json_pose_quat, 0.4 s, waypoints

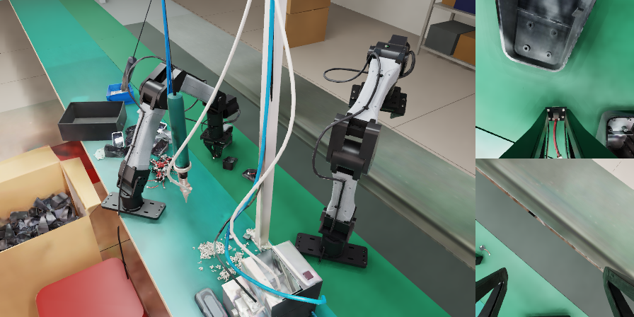R 276 -360 329, 50 -1 -87, -3 -100 -1, 98. L 350 149 14, 1 -1 -100, -7 -100 1, 19. Camera -738 -247 882, 76 22 -61, 28 -96 0
{"right": {"position": [0.276, -0.360, 0.329], "rotation": [0.000, -0.966, 0.014, -0.259], "gripper": 0.098}, "left": {"position": [0.350, 0.149, 0.014], "rotation": [0.005, 0.999, -0.037, 0.007], "gripper": 0.019}}

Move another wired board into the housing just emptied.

{"left": {"position": [0.345, 0.132, 0.073], "rotation": [0.005, 0.999, -0.038, 0.004], "gripper": 0.017}}
